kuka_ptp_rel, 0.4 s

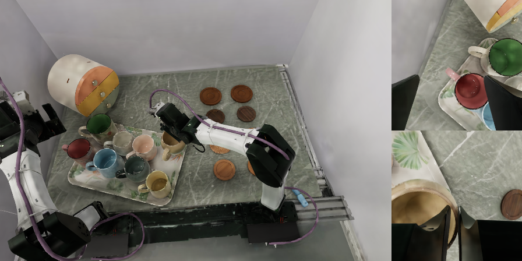R joints 51 104 76 -21 16 -7, 326 18 120, 61 31 -73, 68 -67 29, 9. L joints 31 64 65 -38 7 6, 283 455 258, 75 30 -59, 37 -93 0, 91. Camera -140 -40 909, 50 -2 -87, -7 -100 -2

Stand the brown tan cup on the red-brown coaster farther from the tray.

R: PTP_REL {A1 -5.45, A2 -1.11, A3 0.51, A4 -1.52, A5 -1.30, A6 -1.39}
R: GRIP(0.0)
L: GRIP(91.3)
